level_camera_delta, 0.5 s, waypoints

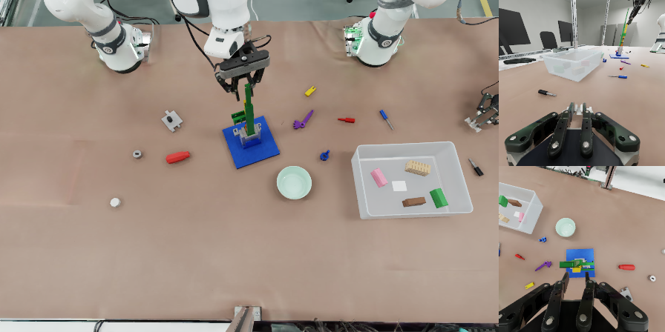R -44 732 496, 8 96 -25, -94 -1 -34, 35. L 785 972 521, -77 41 -49, -54 -1 84, 18. Camera 1022, -3 94 35, 100 4 0

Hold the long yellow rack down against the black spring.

R504517494501500499500 L500500500500500500482
